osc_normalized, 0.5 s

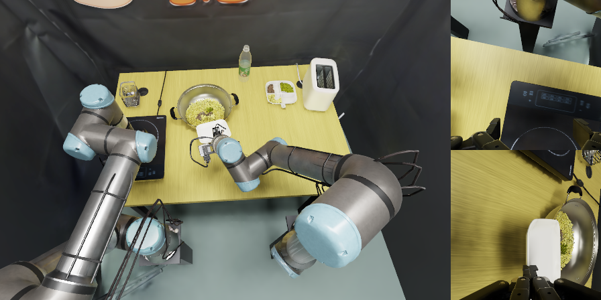R 387 54 161, 59 13 -80, 78 18 60, 3. L 300 361 270, 0 0 -100, -20 98 0, 87. Camera -149 46 1096, 46 -2 -89, -6 -100 0

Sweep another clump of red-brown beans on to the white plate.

[-0.121, -0.028, -0.082, 0.035, -0.144, 0.001, 1.00, 0.000, 0.000, 0.000, 0.000, 0.000, 0.000, -0.99]
